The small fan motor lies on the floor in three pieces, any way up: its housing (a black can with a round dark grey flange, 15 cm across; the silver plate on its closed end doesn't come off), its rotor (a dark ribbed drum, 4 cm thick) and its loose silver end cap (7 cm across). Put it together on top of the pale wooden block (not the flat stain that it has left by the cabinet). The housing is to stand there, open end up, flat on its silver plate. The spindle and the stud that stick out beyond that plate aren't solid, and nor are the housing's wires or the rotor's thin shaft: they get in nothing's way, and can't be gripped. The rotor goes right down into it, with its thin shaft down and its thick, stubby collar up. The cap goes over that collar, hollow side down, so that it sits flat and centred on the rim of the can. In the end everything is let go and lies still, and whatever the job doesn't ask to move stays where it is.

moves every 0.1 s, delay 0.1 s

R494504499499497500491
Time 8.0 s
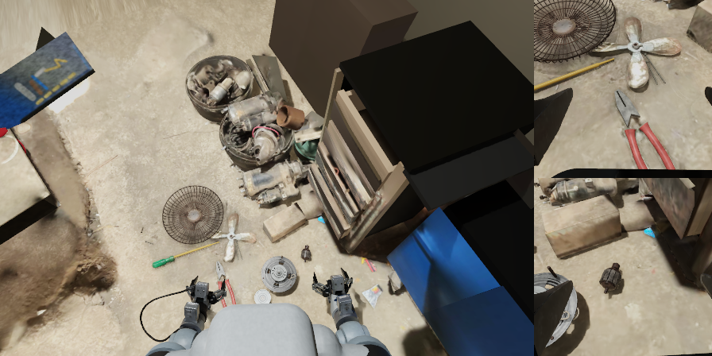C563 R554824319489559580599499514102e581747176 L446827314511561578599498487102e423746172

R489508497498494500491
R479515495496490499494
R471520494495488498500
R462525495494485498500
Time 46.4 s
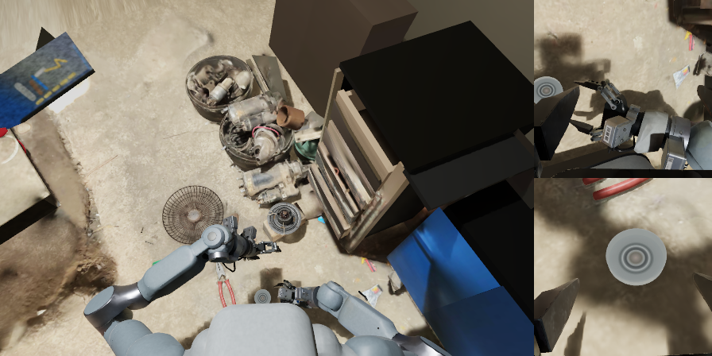C563 R501863296432573507511502599092e610763238 L503805327551586505585449515093e389752273

R500499503
R500499503
R499498502
R499498502
R499499502
R499499502
R500499502
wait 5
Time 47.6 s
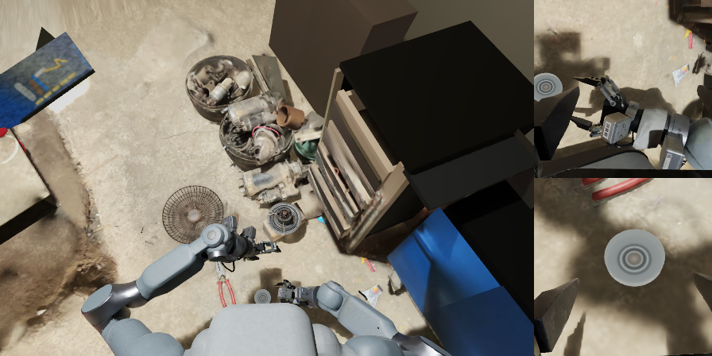C563 R501863297432573507511501599092e609763238 L502805327551586504584449515093e388750274

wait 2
R495505500
R490511500
R483516500
R481520501
R482519501
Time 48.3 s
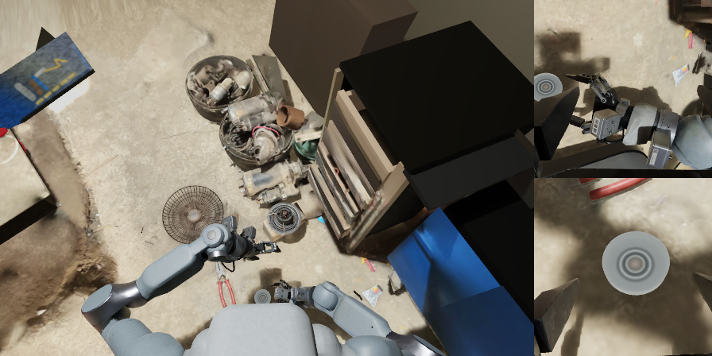C563 R497868297432573507511501599092e605766239 L502805327551586504584449515093e388750274

R485517501
R489513501
R491509501
R494506501
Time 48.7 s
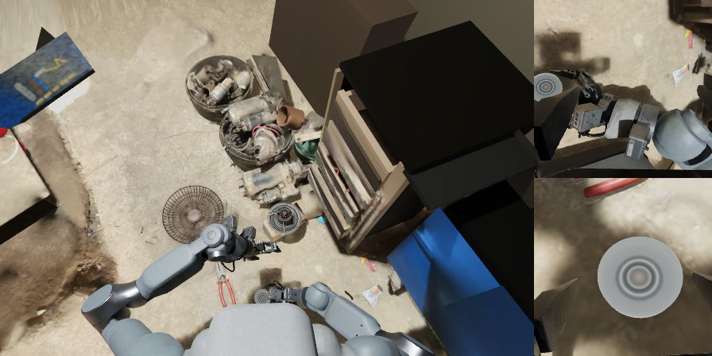C563 R491874297432573507511501599092e599770241 L502805327551586504584449515093e388750274

R496503501
R498501501500500499460
R498500500500500499460
R497499500500500500469
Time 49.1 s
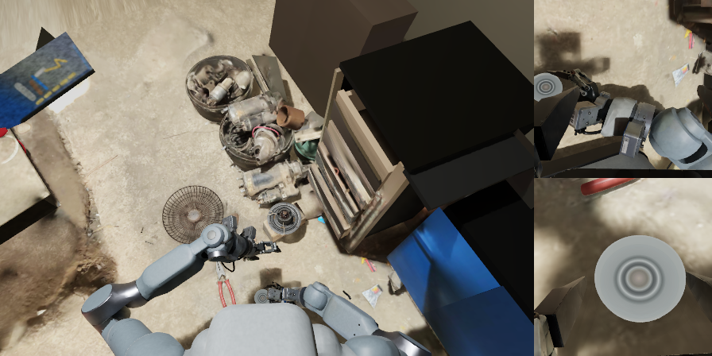C563 R491876298432573507511501599072e598771241 L502805327551586504584449515093e388750274

R497499500500500501488
R498499500501500501489
R498499500500501500489
hold
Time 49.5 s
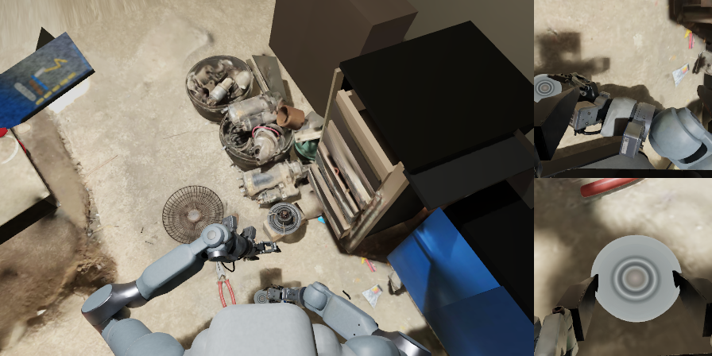C563 R491875298432573507511501599063e598771241 L502805327551586504584449515093e388750274

R498499499
R498499499
R498499499
R498499499
hold
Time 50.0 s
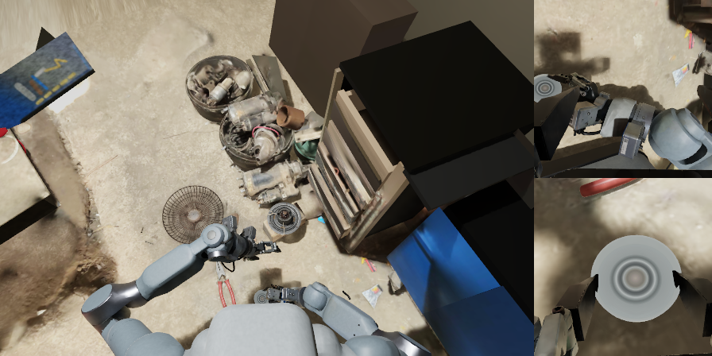C563 R490875298432573507512501599063e598771241 L502805327551586504584449515093e388750274

hold
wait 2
R500492501502499500490
R500484501504498500490
R503480504511496500490
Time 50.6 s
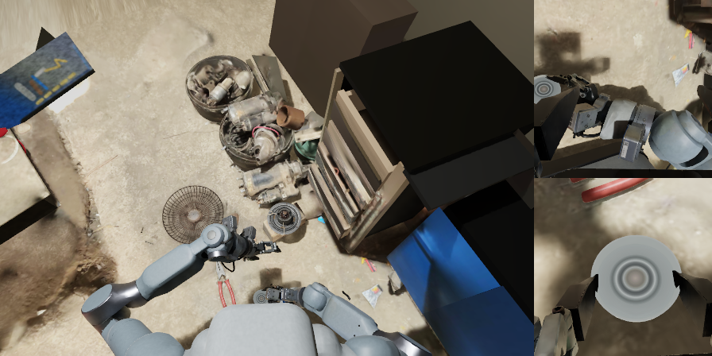C563 R490873298432573508511500599063e599770241 L502805327551586504584449515093e388750274

R504480506516494500490
R504480506520492499490
R504480509523491499490
R505480509523490499490
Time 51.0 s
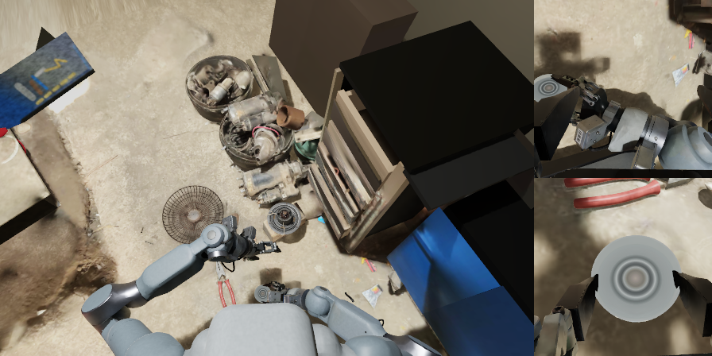C563 R491865302432570521503474596063e605766239 L502805327551586504584449515093e388750274

R506482509523490499490
R506483510523491499490
R507484509523491499490
R507484508522491499490
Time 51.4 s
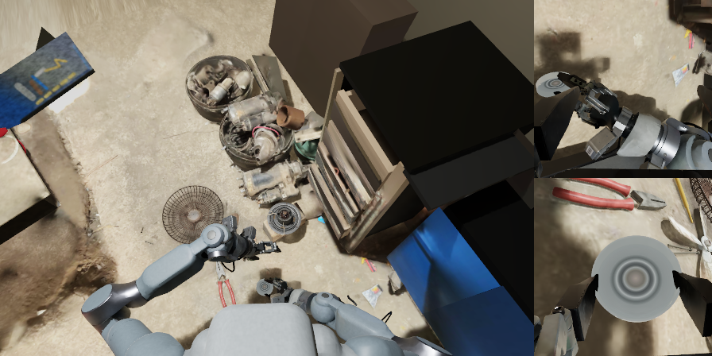C563 R494857308429561535490442581063e610762238 L502805327551586504584449515093e388750274

R508485509522491498490
R508486509523491498490
R509487509523491498490
R510487509523491497490
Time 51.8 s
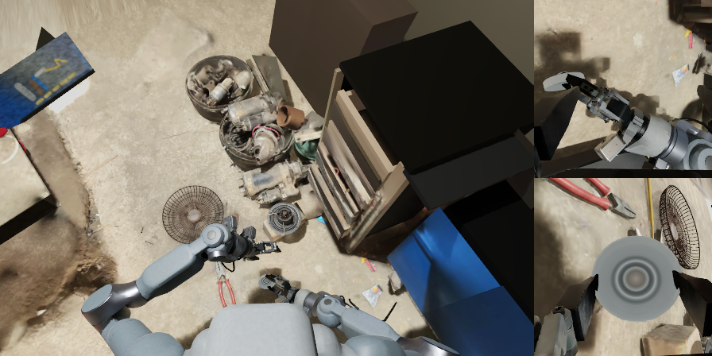C563 R496849312425548545480418554063e613759238 L502805327551586504584449515093e388750274

R510487510523492497490
R511487510523492497490
R511488509523492497490
R512487510524492497490
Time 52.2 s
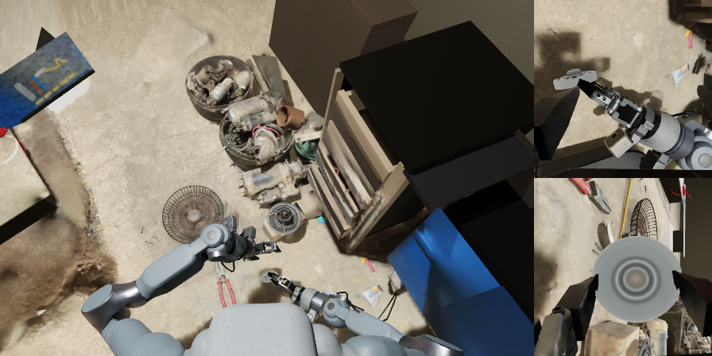C563 R499842316420533550473406520063e615757240 L502805327551586504584449515093e388750274

R511487509524492497490
R512486510523493497490
R511485510523493497490
R511483510524493497490
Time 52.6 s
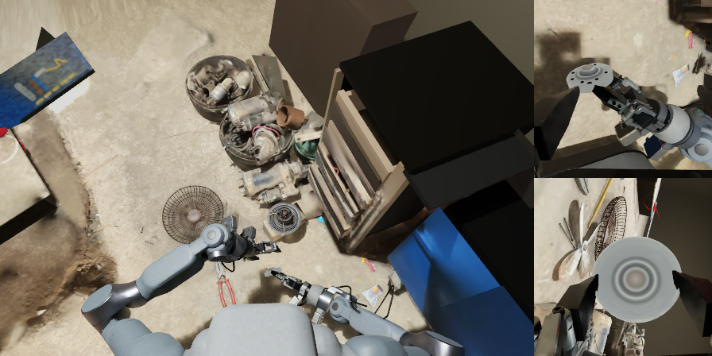C563 R502835319415518550470406482063e616757242 L502805327551586504584449515093e388750274

R511482511524493498490e498502505
R511481511524493498490e497502506
R510479514525495498490
R508480513522495499490
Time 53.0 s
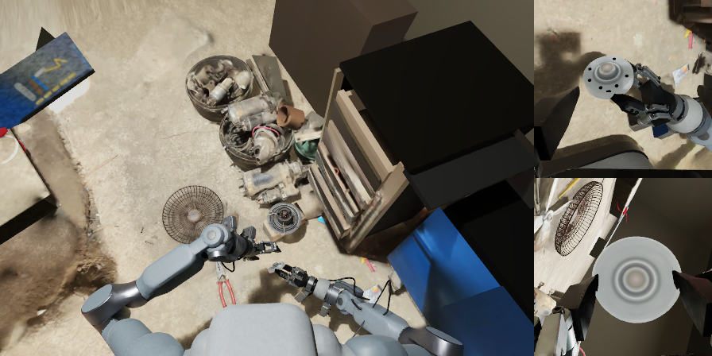C563 R505826322410503544472420448063e615757245 L502805327551586504584449515093e388750274

R507482511519495499490
R507486510516496499490
R505489508512497500490
R503494505508498500490
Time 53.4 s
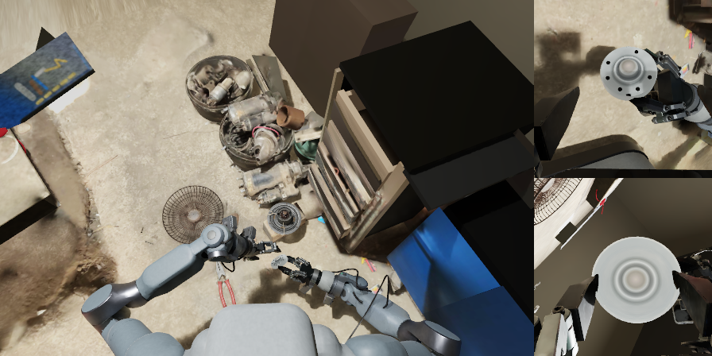C563 R508819326408492537476436427063e614758248 L502805327551586504584449515093e388750274

R502498504505499500490
R501500503
R501500502
hold
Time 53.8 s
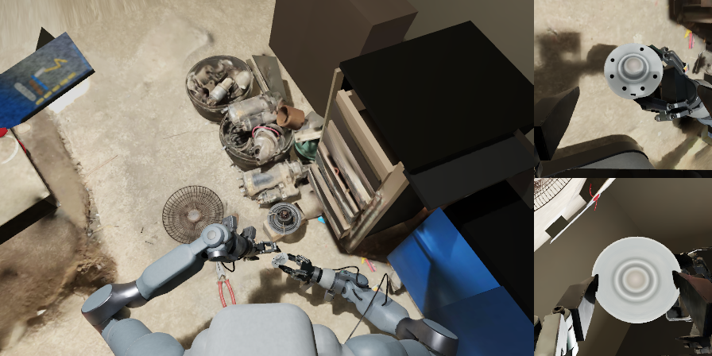C563 R508818326407489536477440423063e613759249 L502805327551586504584449515093e388751274

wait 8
L504506500
L508513500
L512521498
L514525498
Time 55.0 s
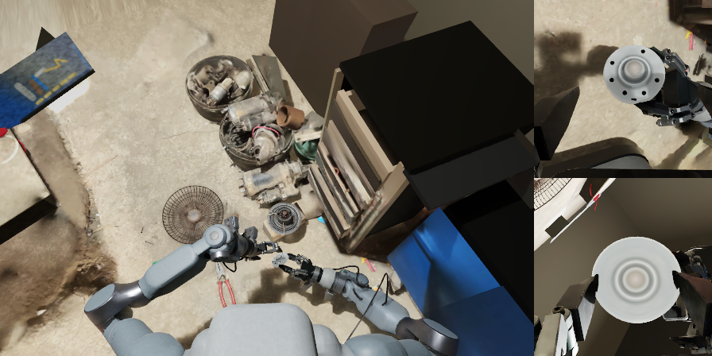C563 R508817327407490536477441423063e614759249 L504808327551586505584449515093e390752275

L514524498
L512521499
L509516499e505502504
L507513499e503500505
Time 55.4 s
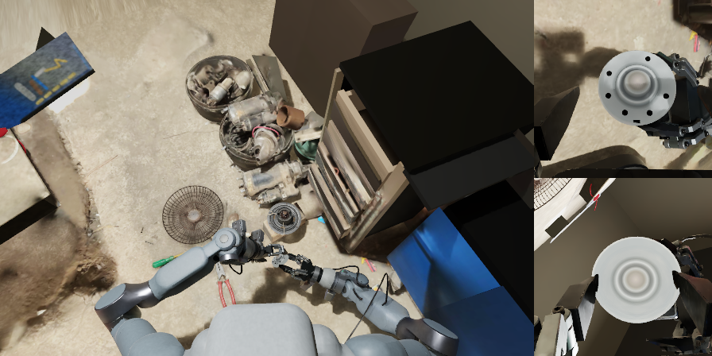C563 R508817327407490536477441423063e614759249 L510817327551586504584448515093e394756275

L504507501
L503504501
L502501501500500499460
L501500500500500499460
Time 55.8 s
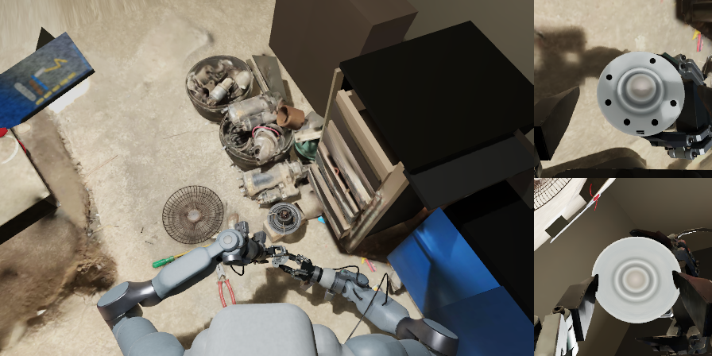C563 R508817327407490536477441423063e614759249 L511820327552586504584449515087e395756276

L500500500500500500470
L500500500500500500489
L500500500500500500490
L500500500500500500490
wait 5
R500500500500500500524
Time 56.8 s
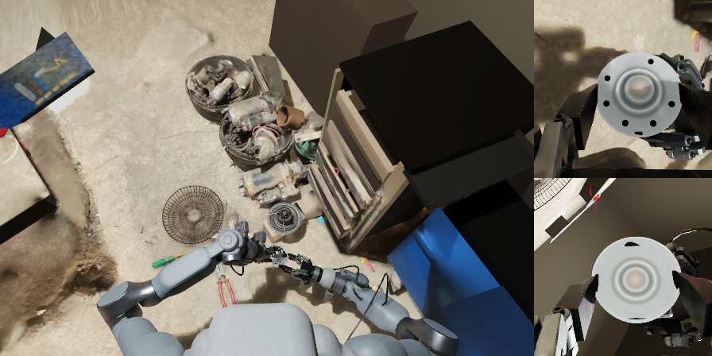C563 R508817327407490536477441423063e614759249 L511819327552585504584448515063e395756276

R500500500500500500524
R500500500500500500518
R500500500500500500505
hold
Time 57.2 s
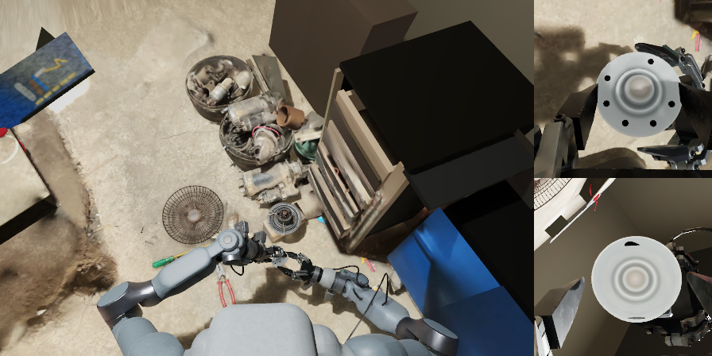C563 R508817327407489536477441423085e614759249 L511820327552585504584448515063e395756276

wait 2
R507501498
R515502495
R530504498499503498500 L498497504502501502490
R538506500497505498500 L497495509505501503490
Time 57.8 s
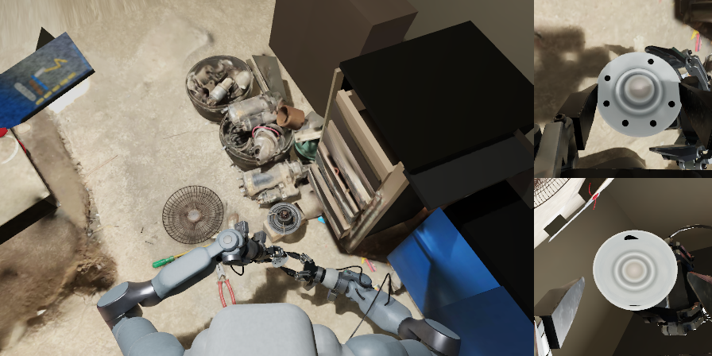C563 R513817326407489536477441423085e615757249 L511820327551586504585449515063e396756276

R541503508496507498500 L503497524511502506490
R538503515496508498500e509491486 L507502534514502508490
R531502515497507498500e505495488 L511506543517503510490
R525501512498505500500 L509510550519504512490
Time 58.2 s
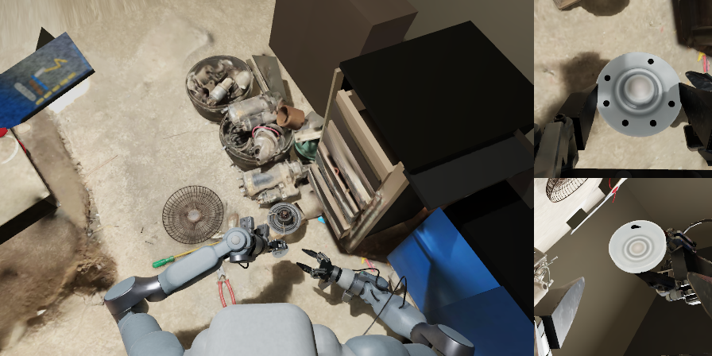C563 R528818331411494545468439428085e620753245 L512820339543588518590456504063e400757281

R517502507498503500500 L511510550519504513490
R511503504 L509510550519504513490
R505502501 L508509550519505514490
R502501500 L505509552519504514490
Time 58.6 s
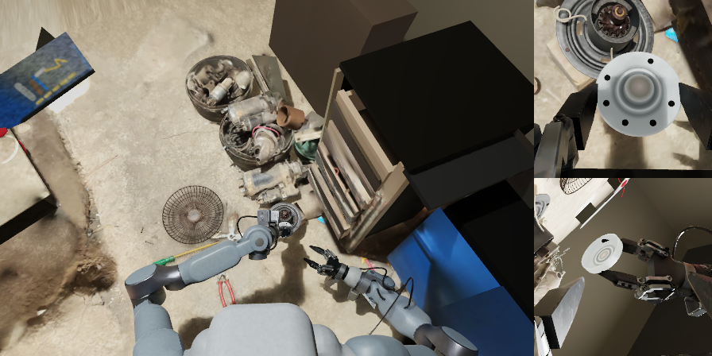C563 R534818334413495548465438430085e620752244 L516823361528586542596475488063e412758290

L505509545517503513490
L502510538514503512490
Re497504495 L501516525510503508490
Re497504495 L499521516507501506490
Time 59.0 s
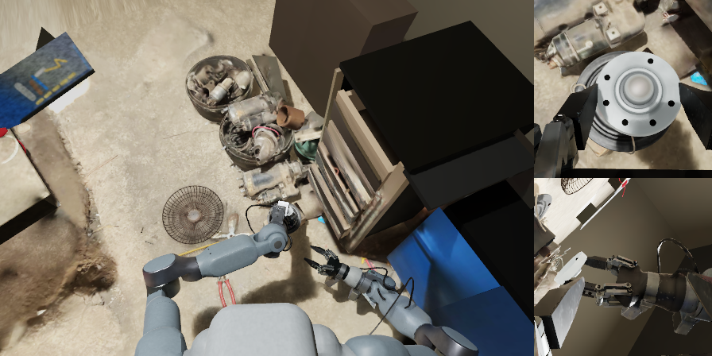C563 R535818334413495548465438430085e620752244 L518826378517578561598495479063e422757297

L498519505503500504490
R498501498 L500513499
R498501498 L499506500
R499501498 L500503500
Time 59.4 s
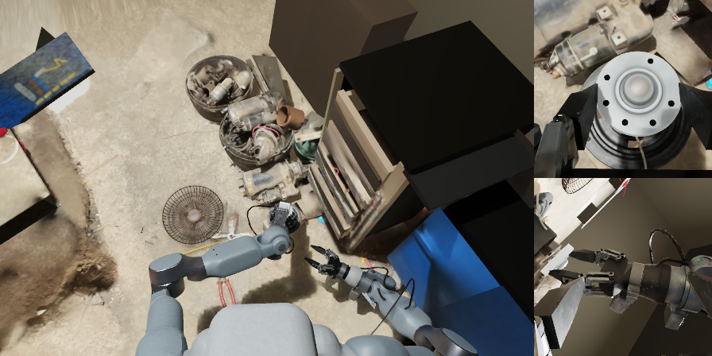C563 R535818334413495549465438430085e620752242 L517832380514576564598500478063e425757298

hold
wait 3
L500502501
L500503502
L499506502
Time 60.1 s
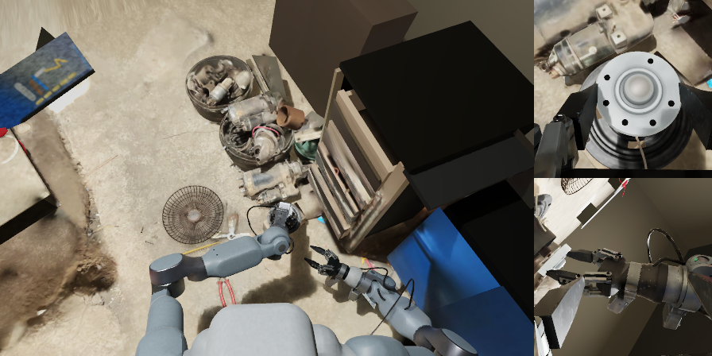C563 R535818334413495548465438430085e620752242 L518833381514576564598500478063e425758298

L500507501
L499505499
L500505499
L500506500
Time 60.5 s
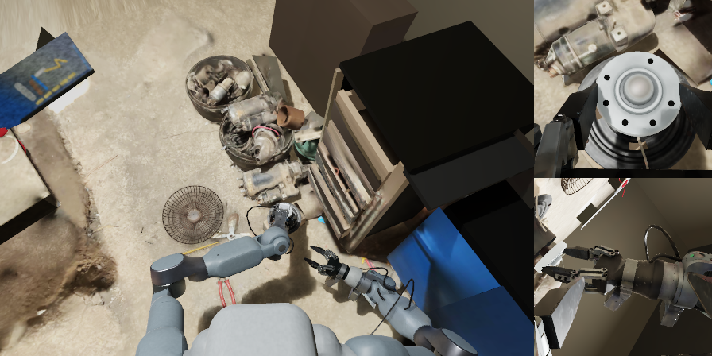C563 R535818334413495548465438430085e620752242 L518835381514576564598500478063e426758297

L500507500
L499506500
L500505500
L500505500
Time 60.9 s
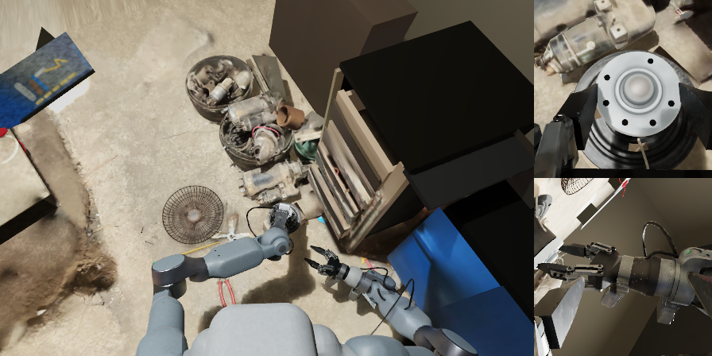C563 R535818334413495548465438430085e620752242 L518837381514576564598500478063e426758297

L500504500
L499503500
hold
hold
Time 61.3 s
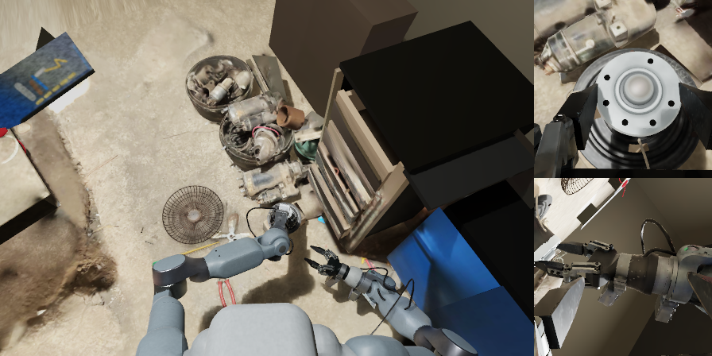C563 R535818334413495548465438430085e620752242 L518838381514576564598500478063e427759297

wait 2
L500501499500500500522
L500501499500500500522
L500500500500500500517
L500499501500500500505
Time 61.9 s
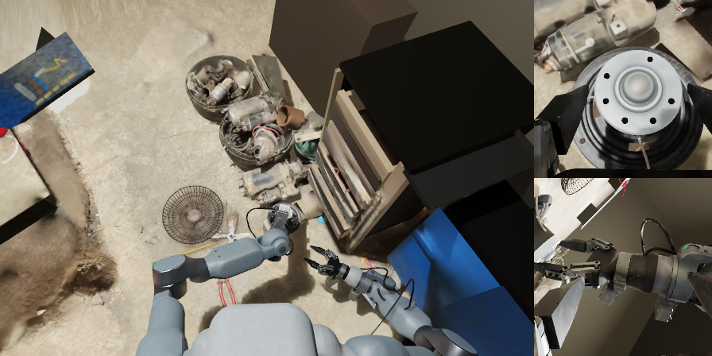C563 R535818334413495548465438430085e620752242 L518839381514576564598500478081e427759297

hold
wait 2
L500492499
L500485497
L499473492
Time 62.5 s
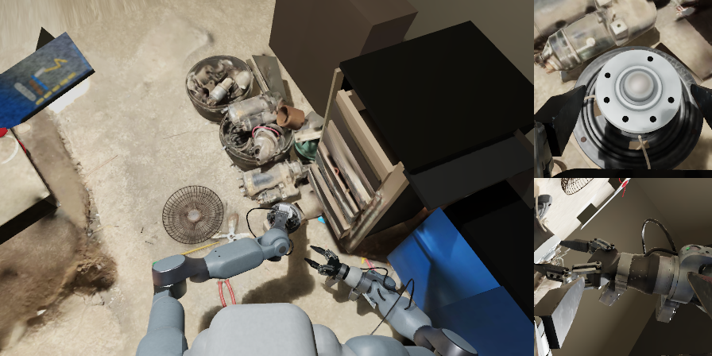C563 R535818334413495548465438430085e620752242 L517838380514576564598501478084e426758297

L498465488
L500461486
L500460485
L500467487
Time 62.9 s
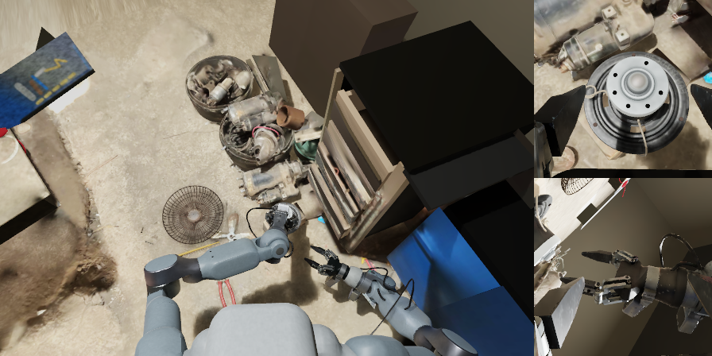C563 R535818334413495548465438430085e620752242 L516825375513576564598501479084e422757297

L500473490e493500496
L500482493e495501497
L500489494
L499496497
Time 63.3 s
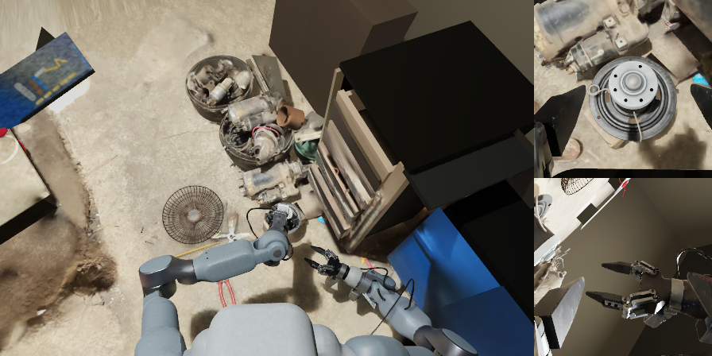C563 R535818334413495548465438430085e620752242 L516816372514576564598500478084e419756296

L499498499
hold
hold
hold
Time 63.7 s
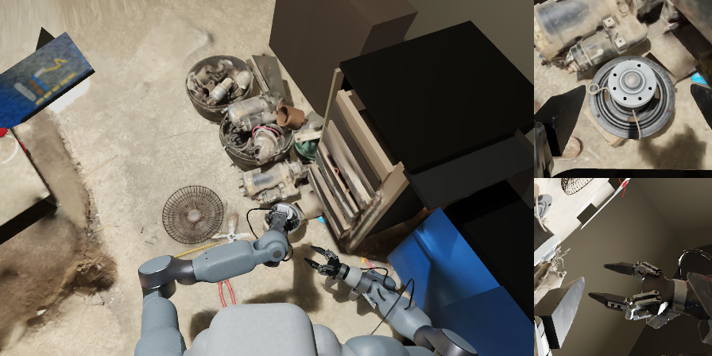C563 R535818334413495548465438430085e620752242 L516815371514575564598500478084e419756296

hold
hold
hold
hold
